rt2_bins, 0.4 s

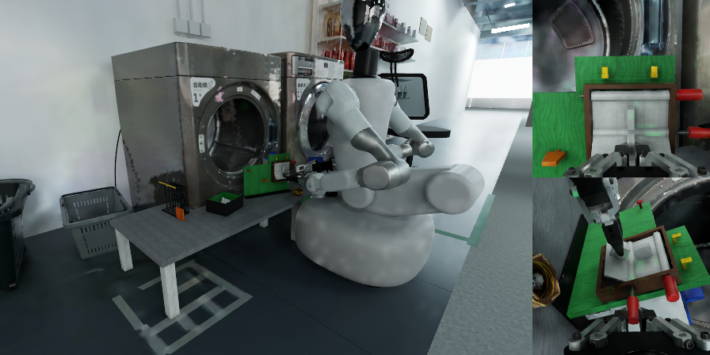R 333 -12 357, 80 57 -20, 32 -13 94, 14. L 341 86 350, 94 -33 -12, -34 -94 0, 8. Camera -569 1156 758, 67 -68 -29, -71 -70 1

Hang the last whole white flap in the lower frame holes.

0 131 135 128 128 128 128 255 128 128 128 128 128 128 255
